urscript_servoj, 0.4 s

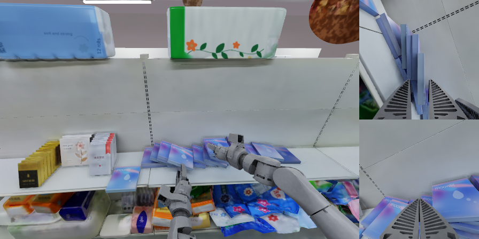R joints -72 -34 -8 -114 61 -32 -12, 526 -150 162, 86 37 -35, 23 -90 -38, 0. L joints 79 2 44 -81 -71 -44 3, 439 7 72, 99 -3 -10, 8 -37 92, 44. Base. Camera -109 25 649, 89 -2 -46, -2 -100 0
servoj([-1.2616, -0.5916, -0.1344, -1.9881, 1.0720, -0.5622, -0.2076]) # right
rq_move(255) # right
servoj([1.3759, 0.0378, 0.7670, -1.4208, -1.2339, -0.7607, 0.0602]) # left
rq_move(163) # left
set_base([0.000, 0.000, 0.0000])

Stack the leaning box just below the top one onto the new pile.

servoj([1.3075, 0.0501, 0.7430, -1.3886, -1.2723, -0.7007, 0.0570]) # left
rq_move(214) # left
